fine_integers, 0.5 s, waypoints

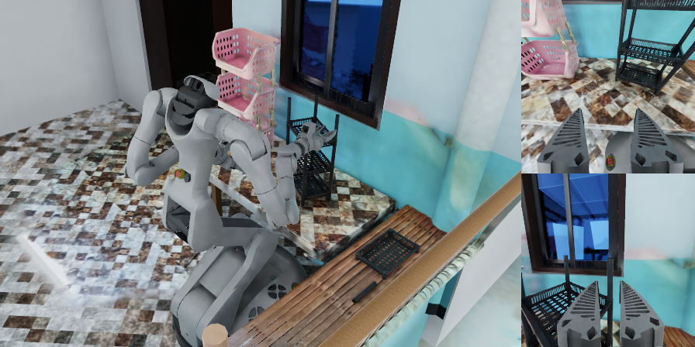R 508 -83 441, 99 8 -6, 8 -100 0, 49. L 256 251 189, 71 0 -70, 0 -100 0, 119. Base. Camera -1031 -1166 1469, 59 58 -56, 70 -71 0
50773,-8280,44070,-22410,-969,-21188,4893,25586,25116,18895,28981,-25,12106,11863,0,0,0

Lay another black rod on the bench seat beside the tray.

55804,-8390,44007,-22341,-981,-21345,4996,25569,25118,18876,28980,-25,12108,11855,-19,0,5
